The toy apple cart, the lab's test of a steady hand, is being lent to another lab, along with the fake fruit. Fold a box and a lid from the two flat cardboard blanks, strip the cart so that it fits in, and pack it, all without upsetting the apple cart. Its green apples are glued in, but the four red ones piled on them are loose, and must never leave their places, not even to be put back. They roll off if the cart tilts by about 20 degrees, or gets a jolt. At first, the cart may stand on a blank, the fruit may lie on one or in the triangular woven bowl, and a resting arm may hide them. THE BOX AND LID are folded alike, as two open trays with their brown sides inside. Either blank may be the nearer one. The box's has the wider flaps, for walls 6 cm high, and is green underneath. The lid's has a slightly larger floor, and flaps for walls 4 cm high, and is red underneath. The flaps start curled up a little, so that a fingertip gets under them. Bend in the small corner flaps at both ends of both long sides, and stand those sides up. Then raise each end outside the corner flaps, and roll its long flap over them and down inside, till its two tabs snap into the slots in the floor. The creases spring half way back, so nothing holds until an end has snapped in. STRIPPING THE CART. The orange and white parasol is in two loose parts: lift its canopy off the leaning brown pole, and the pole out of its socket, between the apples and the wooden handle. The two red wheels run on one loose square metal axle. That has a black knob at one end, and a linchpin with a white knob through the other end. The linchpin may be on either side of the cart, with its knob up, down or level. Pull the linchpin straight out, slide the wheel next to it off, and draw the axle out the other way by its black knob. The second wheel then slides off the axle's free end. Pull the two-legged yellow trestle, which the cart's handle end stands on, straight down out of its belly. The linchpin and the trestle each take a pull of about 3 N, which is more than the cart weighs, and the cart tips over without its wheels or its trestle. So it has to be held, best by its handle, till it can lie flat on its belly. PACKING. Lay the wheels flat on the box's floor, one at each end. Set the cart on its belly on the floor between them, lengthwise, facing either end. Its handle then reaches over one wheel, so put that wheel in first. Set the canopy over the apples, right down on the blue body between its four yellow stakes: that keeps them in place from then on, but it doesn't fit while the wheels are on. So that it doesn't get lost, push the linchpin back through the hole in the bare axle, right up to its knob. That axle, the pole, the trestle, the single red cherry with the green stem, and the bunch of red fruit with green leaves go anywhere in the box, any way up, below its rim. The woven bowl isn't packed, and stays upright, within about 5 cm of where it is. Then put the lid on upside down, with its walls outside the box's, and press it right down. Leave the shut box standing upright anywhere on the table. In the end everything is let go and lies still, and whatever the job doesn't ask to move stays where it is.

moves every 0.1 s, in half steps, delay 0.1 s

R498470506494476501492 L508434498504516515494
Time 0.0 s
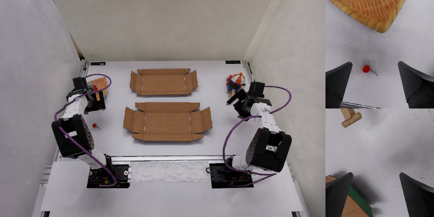C559 R596716376507585552567534435088 L403720380487590542597502525087

R497438512491450503492 L516368498509532530494
R489422512487432505486 L543340479510540538488
R489416509487426508491 L564330466514544541492
R466436486483420510486 L588396427504542537488
R447454471480416515491 L599462400492540533493
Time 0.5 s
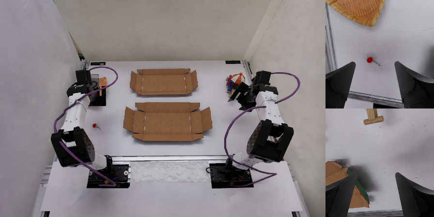C559 R595705380489588545584533457070 L414698377483584552598518504073

R436468466482412519486 L604500397490548537488
R428472468487410523491 L604512397493556539492
R424480470494412527486 L601502409505560539488
R420484472499412530491 L599494418514562536493
R422490476502414536492 L599492422519564532488
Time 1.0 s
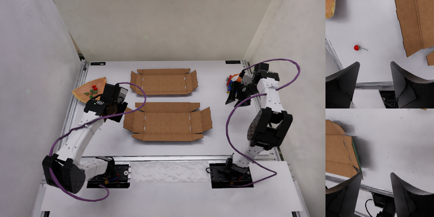C559 R586703376461589524591541497048 L440700358490582556585536462055

R424492480507416539500 L597492425520566531492
R430508479506426541500 L600490430525570527488
R433522474506436541500 L604488435530572523493
R448520484507458532500 L607488435535574519492
R461516493510478521500 L609486436538576516500
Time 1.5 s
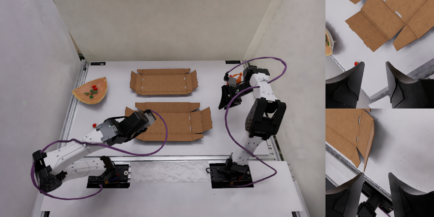C559 R576708374440580504576556533046 L465700341514575564545553428041

R473506494507490514500 L611500440540574513500
R481498499507496512500 L615514445540572508500
R485490504508496510500 L605548455535556505500
R486486503506498509500 L600570464530542499500
R492492494501496506500 L581568477521520490500
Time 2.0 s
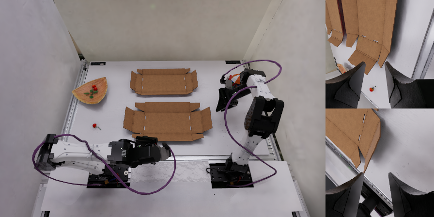C559 R574711373437578503573558535046 L482707327537568563503567426038

R495496487495496504500 L568556486514506483500
R495496487495496504500 L551520496510498478500
R495496489 L535498502507494478500
R493496488 L521484505505494482500
R495496489 L513484506503494485500
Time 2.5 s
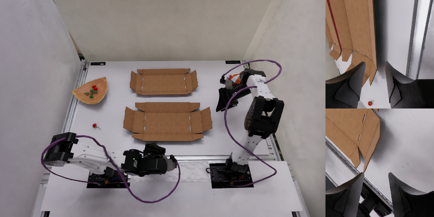C559 R574711373437578503573558536046 L491718324543564564499571429038

R495496489 L504494505502496494500
R493496488 L498500506500498500500
R493496488 L499500504
R495496489
R493496488
R493496488
R495496489
R493496488
R495496489
R493496488
R493496488
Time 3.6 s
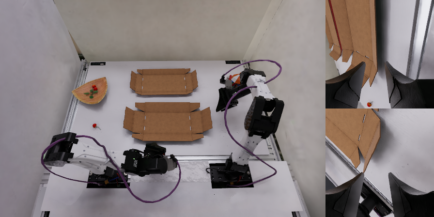C559 R574711373437578503573558536046 L491718324543564564499571429038

R495496489
R493496488
R493496488
R493496488
R493496488 L515512517501500496500
R493496488 L530526535502500494500
R494496491 L537540552502500494500
R495496494 L542548553502502494500
R495496497 L550544551501506491500
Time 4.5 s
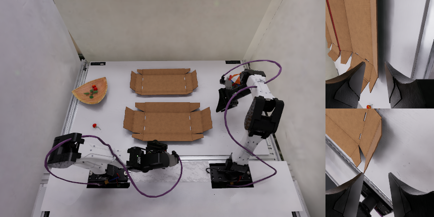C559 R574710372437577501572559536046 L493724332540565565500571430038

R496498499 L555538547502506489500
L548522533503508488500
L546510524502506487500
L543502519503506485500
R496498502 L533498515502504487500
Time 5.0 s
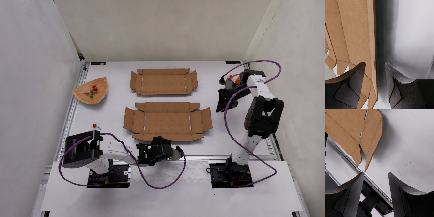C559 R573710371436577500572559536046 L498731338541564565500571430038

R496498502 L525496510501504491500
R498498503 L521490512501504491500
R499496502 L518490520501502491500
L515488527503502492500
R501496503 L517488528503502492500
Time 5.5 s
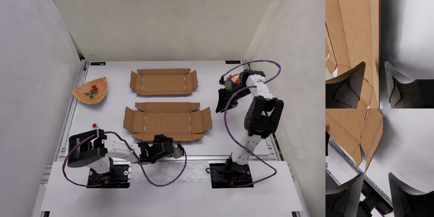C559 R573711371436577500572560536046 L500732342543563565502572430038

R501496503 L520488521502504494500
R501496503 L521488512502504494500
R501496503 L519488504502504494500
R501496503 L521486502501504491500
R501496503 L521484502501502491500
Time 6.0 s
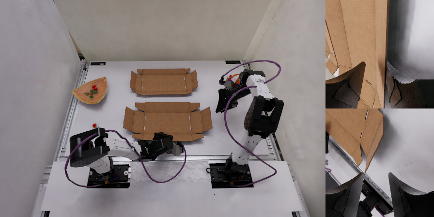C559 R573711371436577500572560536046 L500732345543563565501572431038

R501496503 L514488500500502493500
R501498503 L508494498499502497500
R501498503 L504498498
L499502497500500500500
L497504498499500502500
L497504498
L497504498
L497504498
L497504498
L497504498
L497502498
L497502498
hold
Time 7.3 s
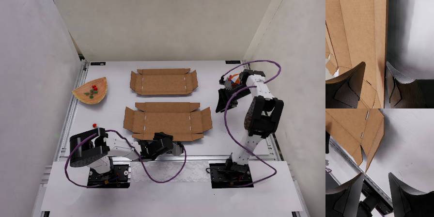C559 R573710371436576500571560536046 L500732344543563565500572430038

hold
hold
L502498497499500497483
L504494498501500496483
L505488496501500496474
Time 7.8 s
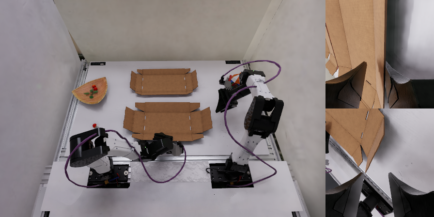C559 R573710371436576500571560536046 L500733344542563565500572430022

L507482493502500494485
L509476494501498491490
L511470495503496488500
L509470497503496488494
L511472498503496488495
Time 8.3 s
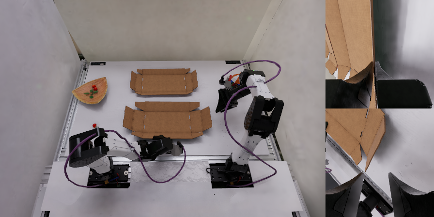C559 R573710371436576500571560536046 L499732344542563565500572430002

L511476498502496489500
L510476500502496489500
L510476500502496489500
L510476500502496489499
L510476500502496489499
L510482500503498492499
L507488500502498494499
L506494499501500496499
L504498501501500498499
L504500498
L507498497
L507498497
L507498497
L505498496
L507498497
L506498499
L503498499
L504498498
L506498499
L504498498
L503498499
L503498499
L504498501
L504498498
L517472497487500491499
L531446494472498484499
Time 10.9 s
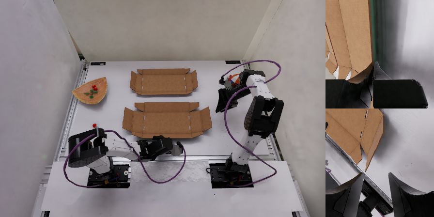C559 R573710371436577500571560536046 L499732344542564565500571430003

L539450478456498487499
L544460467448498491499
L541478450443500495499
L531492444440502500499
L527500439436500502499
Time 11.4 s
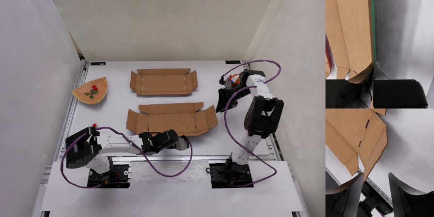C559 R573710371436577500571560536046 L507725340545575548503552415003

L527500439434500501499
L530498438435500499499
L532498435435500497499
L530498445435500497499
L527498453435500497499
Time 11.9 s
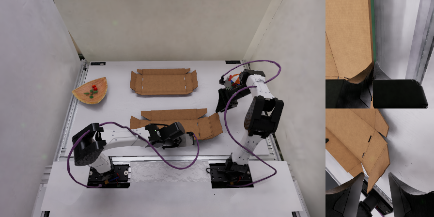C559 R573710371436577500571560536046 L511725332543588521503522402003

L518494466450500495499
L513492470466502496499
L506504470479502495499
L505520475483502496499
L506526480488502497499
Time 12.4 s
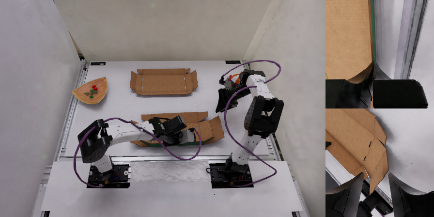C559 R573710371436577500571560536046 L512726330542590506505505400003

L507534483488502497499
L507522486491500496499
L511510488492500494499
L515484488494500491499
L520458492495500487499
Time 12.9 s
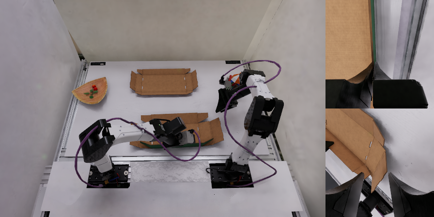C559 R573710371436577500571560536046 L512729329542591505504503400003

L520460492495500487499
L520460492495500487499
L520460492496502488499
L520462492496502488499
L516470491495502489499
L511476491496502492499
L510482490496504492499
